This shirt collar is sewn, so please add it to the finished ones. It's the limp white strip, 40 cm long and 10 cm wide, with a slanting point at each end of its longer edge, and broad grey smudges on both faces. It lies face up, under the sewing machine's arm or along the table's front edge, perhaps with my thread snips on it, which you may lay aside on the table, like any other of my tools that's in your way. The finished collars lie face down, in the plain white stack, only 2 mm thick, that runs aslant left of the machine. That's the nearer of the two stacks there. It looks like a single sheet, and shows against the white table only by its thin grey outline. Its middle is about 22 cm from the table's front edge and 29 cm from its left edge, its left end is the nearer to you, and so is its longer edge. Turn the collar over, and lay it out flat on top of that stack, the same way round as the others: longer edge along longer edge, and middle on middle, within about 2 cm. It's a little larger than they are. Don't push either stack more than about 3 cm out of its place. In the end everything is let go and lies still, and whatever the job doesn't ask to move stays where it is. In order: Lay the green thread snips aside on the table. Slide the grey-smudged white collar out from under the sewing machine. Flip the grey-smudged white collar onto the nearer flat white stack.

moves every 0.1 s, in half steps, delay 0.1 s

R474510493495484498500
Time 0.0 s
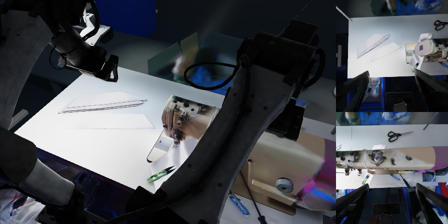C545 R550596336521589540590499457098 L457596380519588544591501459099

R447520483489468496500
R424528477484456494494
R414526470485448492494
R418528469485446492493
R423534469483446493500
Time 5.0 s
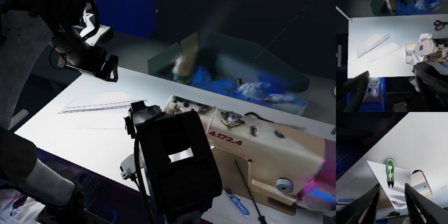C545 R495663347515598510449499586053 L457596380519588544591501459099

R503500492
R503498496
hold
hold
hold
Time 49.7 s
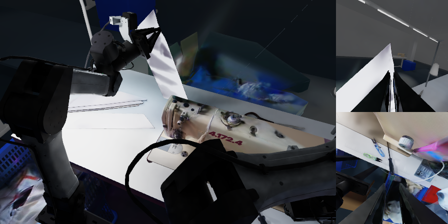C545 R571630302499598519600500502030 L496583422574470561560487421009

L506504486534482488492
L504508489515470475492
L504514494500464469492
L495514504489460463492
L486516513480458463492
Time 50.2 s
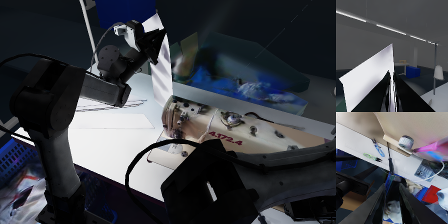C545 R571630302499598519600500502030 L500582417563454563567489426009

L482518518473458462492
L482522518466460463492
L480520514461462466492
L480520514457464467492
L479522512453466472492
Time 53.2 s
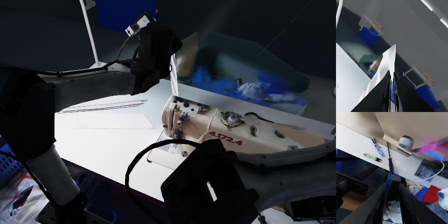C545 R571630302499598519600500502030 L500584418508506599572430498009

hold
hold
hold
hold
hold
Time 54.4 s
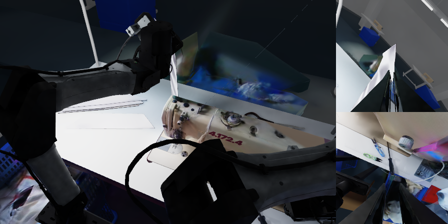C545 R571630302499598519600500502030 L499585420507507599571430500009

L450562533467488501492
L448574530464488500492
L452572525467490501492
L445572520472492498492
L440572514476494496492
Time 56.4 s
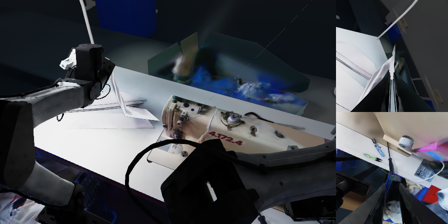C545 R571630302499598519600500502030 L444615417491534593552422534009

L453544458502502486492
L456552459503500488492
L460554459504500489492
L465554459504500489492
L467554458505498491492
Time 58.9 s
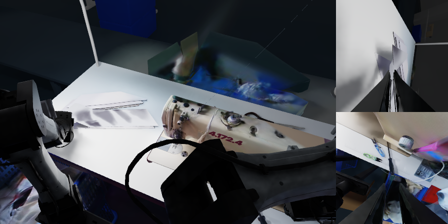C545 R571630302499598519600500502030 L410663399492560580509421560009

L502536481480502490492
L500534482480502490492
L505530482485502492492
L506524481488502493492
L509520482490502494492
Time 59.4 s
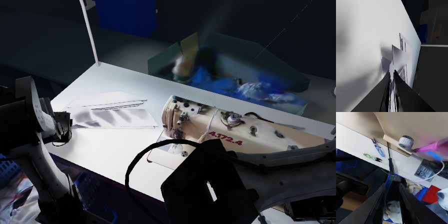C545 R571630302499598519600500502030 L409666399493566575506425566009

L510516484492502493492
L508514485493502495492
L508514485495502494492
L507512488496502495492
L506508490
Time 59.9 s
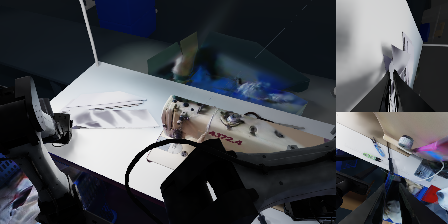C545 R571630302499598519600500502030 L409667398494567574505426568009

L507508492
L505506493
L504504494
L502504495
L502504495
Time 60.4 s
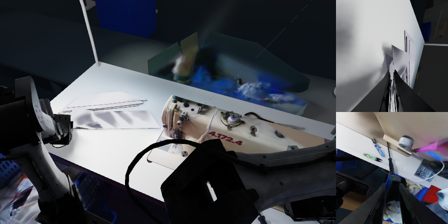C545 R571630302499598519600500502030 L410668397496568573505427568009

L499500498
hold
L499496503
L499496503
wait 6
L499498503500500500516
L498498501500500500516
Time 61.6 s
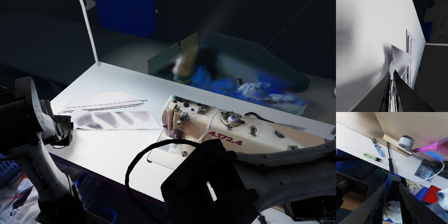C545 R571630302499598519600500502030 L410669397496569573504428569010

L499498503500500500514
hold
hold
hold
L499488474
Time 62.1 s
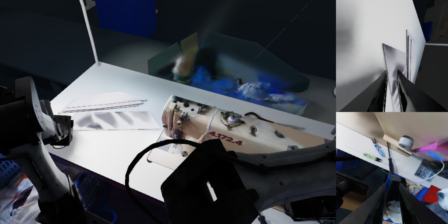C545 R571630302499598519600500502030 L410669397496569572504428569024

L498478445
L509450431496506495500
L527438427486514489500
L541434442472524478500
L545434451462528472500
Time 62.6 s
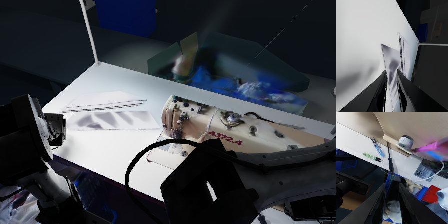C545 R571630302499598519600500502030 L409657389495567574506426567024

L546442458456530464500
L552452451451532459500
L548484452458524465500
L542512458469516473500
L539530461477510480500
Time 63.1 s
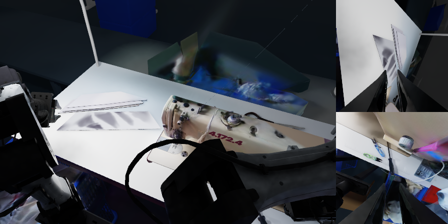C545 R571630302499598519600500502030 L412641387516578561507438578024

L524526473484506485500
L516518483490504489500
L511514490494502492500
L506510495495502494500
L504506498
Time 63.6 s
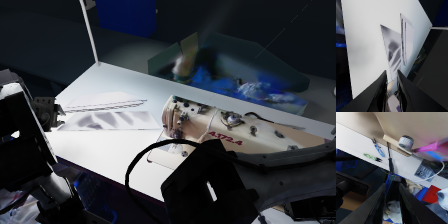C545 R571630302499598519600500502030 L415643384521580555506442581024

L502504499
hold
hold
hold
hold
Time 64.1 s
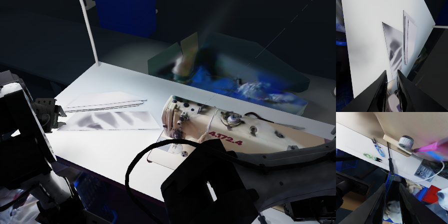C545 R571630302499598519600500502030 L416644383523581554506443582024

L498498501
hold
hold
hold
hold
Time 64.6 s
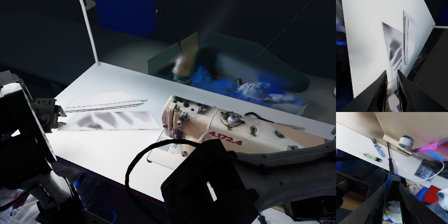C545 R571630302499598519600500502030 L416644383523581554506443582024

hold
hold
hold
hold
hold
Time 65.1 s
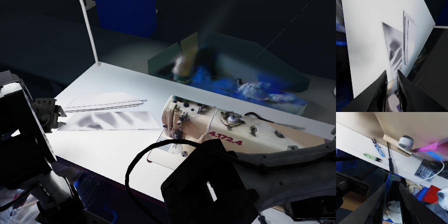C545 R571630302499598519600500502030 L416644383523581554506443582024

done
